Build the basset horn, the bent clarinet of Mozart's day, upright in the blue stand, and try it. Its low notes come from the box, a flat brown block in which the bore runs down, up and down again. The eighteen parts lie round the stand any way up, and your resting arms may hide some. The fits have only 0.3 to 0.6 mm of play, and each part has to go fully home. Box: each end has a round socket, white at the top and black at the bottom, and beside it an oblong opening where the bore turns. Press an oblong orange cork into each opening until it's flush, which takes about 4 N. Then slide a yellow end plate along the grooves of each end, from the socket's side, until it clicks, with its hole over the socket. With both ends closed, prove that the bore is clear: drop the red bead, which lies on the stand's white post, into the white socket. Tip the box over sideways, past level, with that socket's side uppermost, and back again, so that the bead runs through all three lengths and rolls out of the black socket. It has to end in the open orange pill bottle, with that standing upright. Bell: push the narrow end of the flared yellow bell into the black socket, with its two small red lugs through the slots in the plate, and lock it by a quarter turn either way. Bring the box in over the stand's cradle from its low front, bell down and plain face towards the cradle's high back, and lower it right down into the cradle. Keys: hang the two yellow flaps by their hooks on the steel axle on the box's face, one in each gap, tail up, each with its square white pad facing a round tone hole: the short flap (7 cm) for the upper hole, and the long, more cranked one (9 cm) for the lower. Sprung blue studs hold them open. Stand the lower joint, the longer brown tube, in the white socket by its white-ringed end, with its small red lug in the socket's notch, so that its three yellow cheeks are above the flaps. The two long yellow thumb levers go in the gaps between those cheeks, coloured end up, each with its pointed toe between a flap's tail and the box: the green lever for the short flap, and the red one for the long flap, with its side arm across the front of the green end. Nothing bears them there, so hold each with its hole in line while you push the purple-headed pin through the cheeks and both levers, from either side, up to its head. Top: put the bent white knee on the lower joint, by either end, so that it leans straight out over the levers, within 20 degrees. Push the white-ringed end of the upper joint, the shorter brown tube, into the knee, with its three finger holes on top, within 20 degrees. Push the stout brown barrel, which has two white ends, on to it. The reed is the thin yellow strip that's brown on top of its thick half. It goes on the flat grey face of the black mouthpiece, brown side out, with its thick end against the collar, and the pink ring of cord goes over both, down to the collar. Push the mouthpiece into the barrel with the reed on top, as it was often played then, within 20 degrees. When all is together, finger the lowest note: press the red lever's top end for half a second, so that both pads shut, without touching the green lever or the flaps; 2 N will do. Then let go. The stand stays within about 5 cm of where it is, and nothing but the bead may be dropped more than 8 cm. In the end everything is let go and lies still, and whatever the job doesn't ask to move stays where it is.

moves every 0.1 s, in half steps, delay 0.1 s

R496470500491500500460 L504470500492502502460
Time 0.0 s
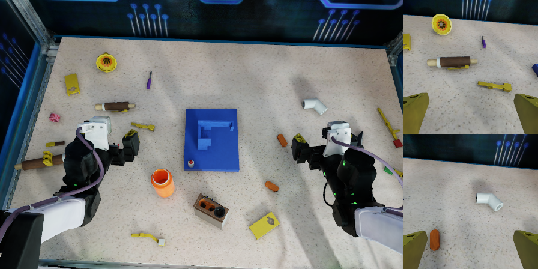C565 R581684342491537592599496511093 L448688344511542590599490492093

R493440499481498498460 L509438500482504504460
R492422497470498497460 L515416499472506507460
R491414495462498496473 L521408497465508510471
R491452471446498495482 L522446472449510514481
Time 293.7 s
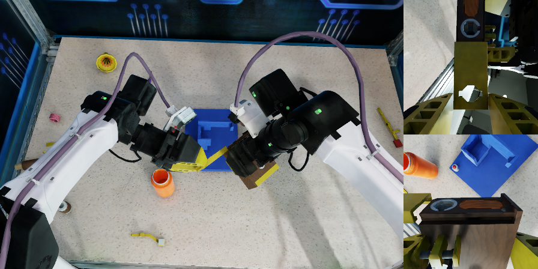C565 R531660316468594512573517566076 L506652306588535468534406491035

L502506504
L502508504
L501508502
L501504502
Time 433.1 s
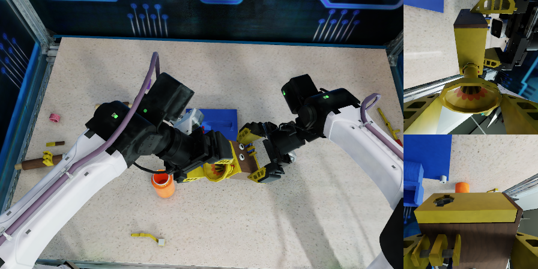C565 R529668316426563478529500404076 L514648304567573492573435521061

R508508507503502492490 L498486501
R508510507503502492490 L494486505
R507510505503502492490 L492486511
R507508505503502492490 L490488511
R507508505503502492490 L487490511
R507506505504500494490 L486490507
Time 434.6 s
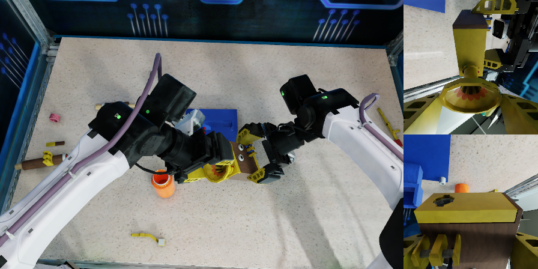C565 R529669316427565478529500404076 L514649304566574492574436521061

L490482507
L489482505
L490484503
L491484500
L492484502
L494486501
L494486501
L492486502
L494486501
L494486501
L494486501
L494486501
L495486498
L496486497
L496486497
L496488497
L496490497
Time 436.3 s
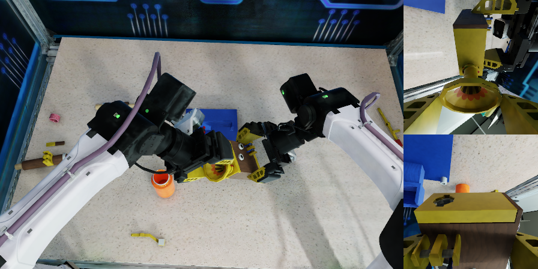C565 R529668316428566479529500404076 L514648304566574493574436521061

L499492498
L499494498
L499494498
L502494499
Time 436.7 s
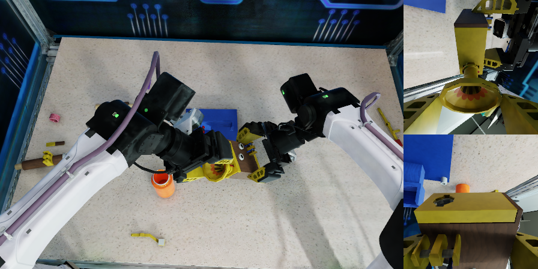C565 R529668316428566479529500404076 L514648304566574493574436521061

L502496499
L502496499
L502496499
L502496499
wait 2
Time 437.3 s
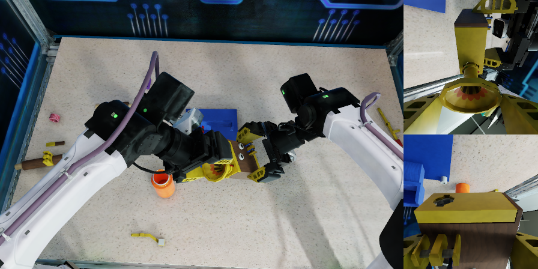C565 R529668316427565479529500404076 L513648304566574493574436521061

hold
L504502500
L506508499500500500490
L509510500
L512514501
L512516506
L514520506
L513520505
L512520503
L512520503
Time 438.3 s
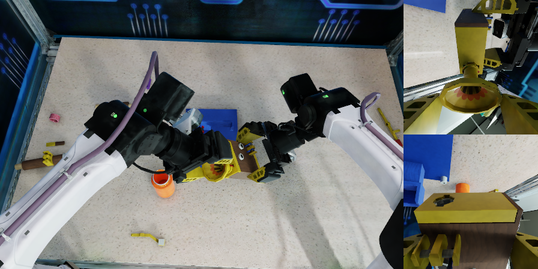C565 R529668316427565479529500404076 L513648304567574493574436522061

L512520503
L512520503
L511518504
L508516503
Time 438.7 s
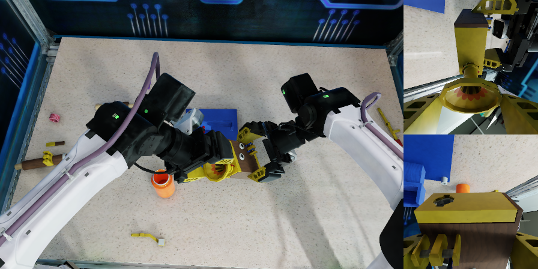C565 R529668316428566479529501404076 L514648304567574493573436522061

L505514502
L503510501
L503510501
L501508502
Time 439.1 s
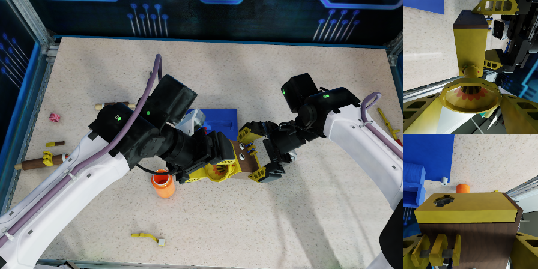C565 R530668316428566479529501404076 L515649304567574494573435521061

L501508502
L500508500
L500506500
L498504501
L497504499
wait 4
L501502502508512503490
L503502501518524505490
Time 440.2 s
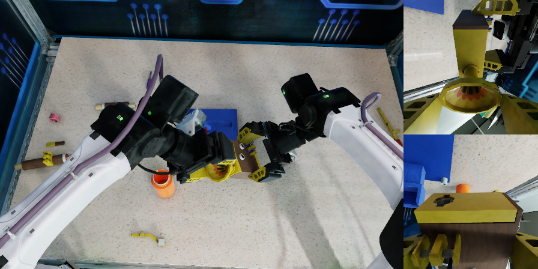C565 R530669316428566479529501404076 L515649304567574493574436521061

L503500501528534507490
R496496500 L500496500535540508490
R496494500 L497496499538542510490
R496494500 L497494499541544511490
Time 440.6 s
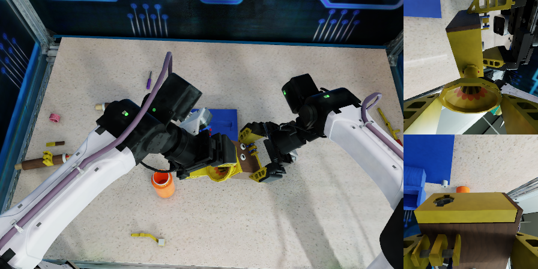C565 R530669316429567479528500404076 L515650304564576492577436505061

R496494500 L497494499542546513490
R496494500 L497494499542546513490
R496496500 L497494499541546511490
R496496500 L496494500541546511490
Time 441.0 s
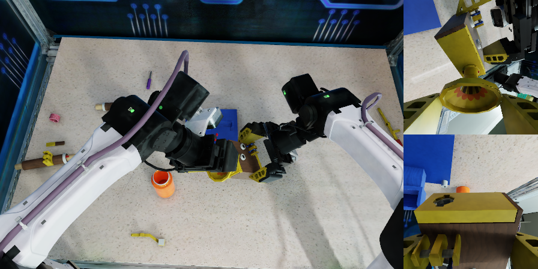C565 R530669316429567479528500404076 L515651304559581493578441480061

R496496500 L496494500541546511490
R497496499 L497494499540546514490
L497496499540548514490
L498496501540548514490
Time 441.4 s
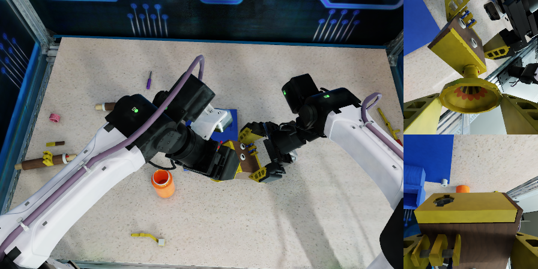C565 R530669316428566479528500404076 L515650304553584495574450455061

L498498501539548512490
L498498501539546512490
L498496501539546512490
L498496501540546514490
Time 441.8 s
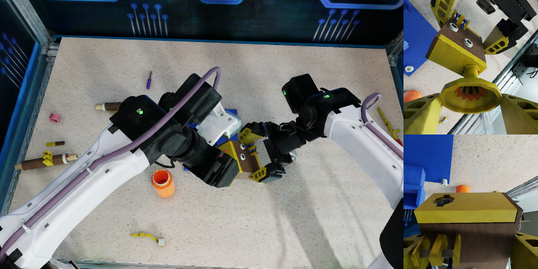C565 R530669316428566479528500404076 L514651305549587499565463434061

L496496502540548514490
L496496502540548514490
L496496502540548514490
L498494501540548514490
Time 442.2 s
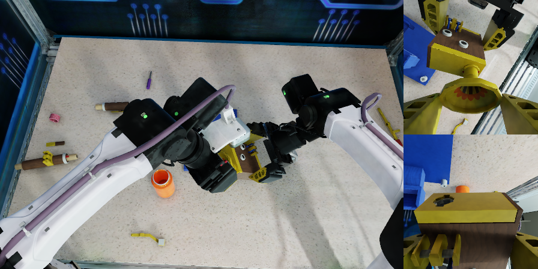C565 R530669316428566479528500404076 L514651305544590504551479417061

R498496501 L496494502542546513490
R498496501 L496494502541546511490
R498496501 L496494502531536509490
R498496501 L496494500520524506490
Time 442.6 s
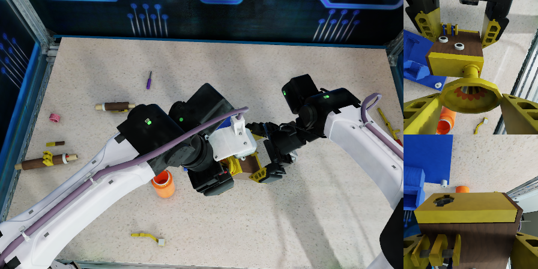C565 R530669316428566479528500404076 L514651305540591510535495406061

R498496501 L497496499512514503490
R498496501 L496496497510510502490
R498496501 L496496497510508502490
R498496501 L496496497508506503490
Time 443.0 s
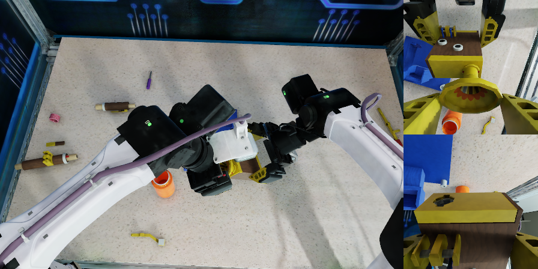C565 R530669316428566479528500404076 L514651305540591512529500404061

L496496497507504501490
L497498499
hold
hold
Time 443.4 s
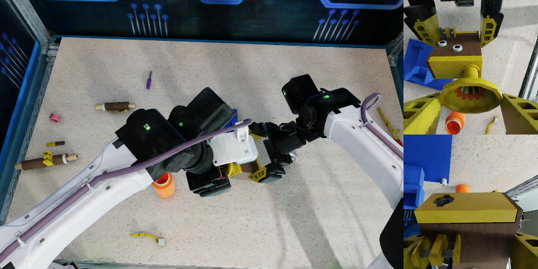C565 R530669316428565479528500404076 L514651305540591514526503404061

hold
hold
L499500498498500501524
L500502500500500500524
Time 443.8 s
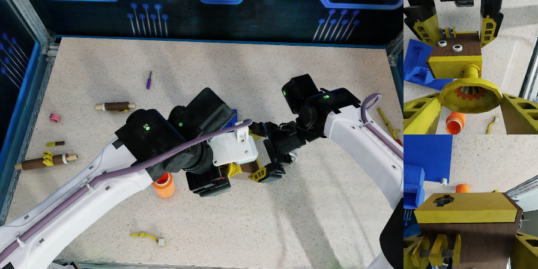C565 R530669316427565479528500404076 L514651305540591514526504404062

L500500500500500500521
R512516503504500489490 L503492510
R516524501504500485490 L500476513504498494500
R516524501504500485490 L495466513504496494500
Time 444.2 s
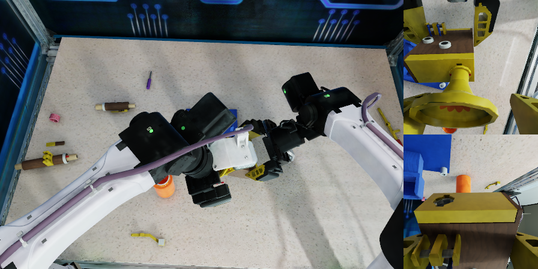C565 R528666316423560478527500404076 L513653303537592511525502403084

R516524501504500485490 L484440508504498494500
R516522501505500487490 L474414501504498494500
R513520500503500488490 L478426504504498494500
R511516499502500490490 L483452502
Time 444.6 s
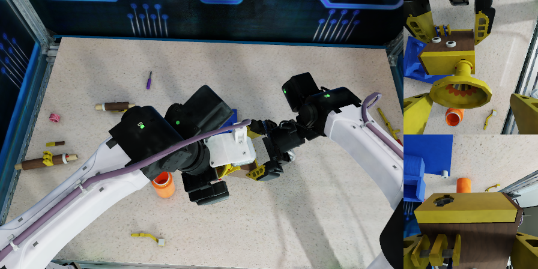C565 R528667317425562479527500404076 L512646304538591513525503403084

R508512498501500493490 L488480499
R505508497 L494482501
R503506496 L498480505502498495500
R502504495 L501478506504498494500
